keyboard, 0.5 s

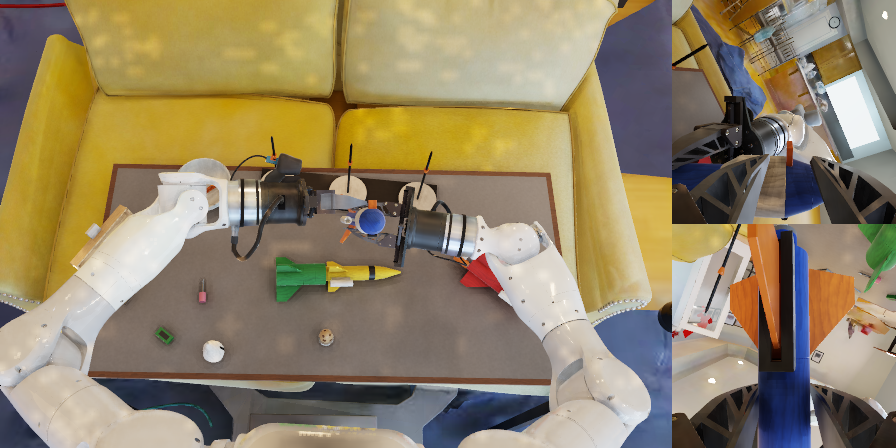R 58 1040 475, -98 5 18, -14 42 -90, 30. L 52 948 462, 99 12 8, 15 -89 -43, 29. Camera 1459, 2 91 41, 100 -2 0

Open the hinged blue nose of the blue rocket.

R> x30 L> d13 f3 w1
